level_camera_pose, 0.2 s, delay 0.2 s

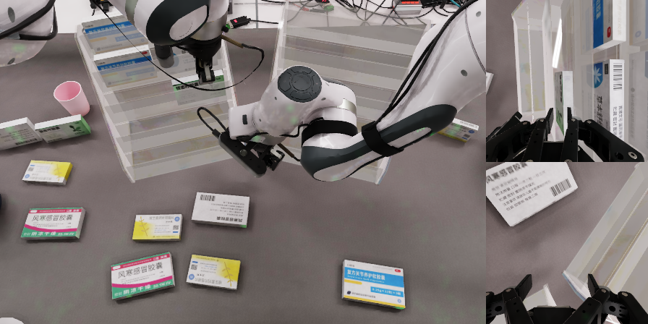R -14 745 474, -27 94 22, -74 -34 58, 88. L -114 573 581, -15 96 22, -22 -25 94, 26. Camera 799, -3 86 52, 100 4 0
R496686369473594522426466558088 L471643395485596522478475594026

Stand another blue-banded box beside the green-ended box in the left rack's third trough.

R496689368474594521426467558089 L467634392486597521490478597026
